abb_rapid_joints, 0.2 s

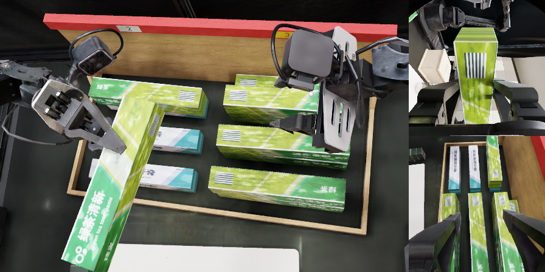R joints -56 -24 38 52 49 -78, 213 -179 252, 8 78 -62, 100 -10 0, 52. L joints 42 6 25 -99 72 34, 136 20 299, -45 -89 -2, -3 0 100, 33. Camera -17 -214 850, 29 22 -93, 6 -98 -21
T_ROB_R: MoveAbsJ [-56.4,-23.6,37.5,52.3,49.3,-78.3], vmax, fine, tool0;
T_ROB_R: g_MoveTo 52.4;
T_ROB_L: MoveAbsJ [42.1,6.1,24.5,-98.5,71.7,34.1], vmax, fine, tool0;
T_ROB_L: g_MoveTo 33.2;

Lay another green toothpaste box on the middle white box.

T_ROB_R: MoveAbsJ [-56.5,-23.4,37.7,52.6,49.4,-78.3], vmax, fine, tool0;
T_ROB_R: g_MoveTo 52.6;
T_ROB_L: MoveAbsJ [42.2,7.6,24.7,-99.2,72.2,34.3], vmax, fine, tool0;
T_ROB_L: g_MoveTo 22.9;
